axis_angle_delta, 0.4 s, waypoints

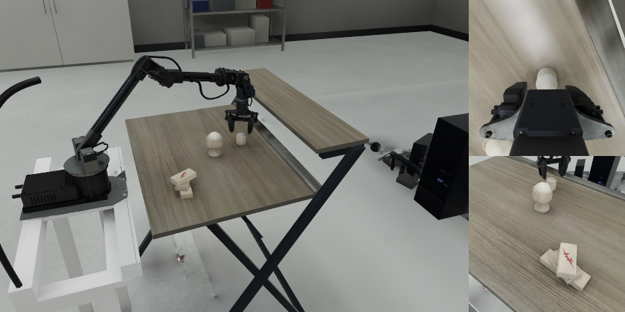R 439 127 54, 0 0 -100, 87 -49 -1, 49. Camera 97 -849 554, 27 82 -50, 95 -31 0

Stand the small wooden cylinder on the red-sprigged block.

position: 0.0 0.2 -3.5; rotation: -0.39 -0.79 0.47 0.4; gripper: 4.9
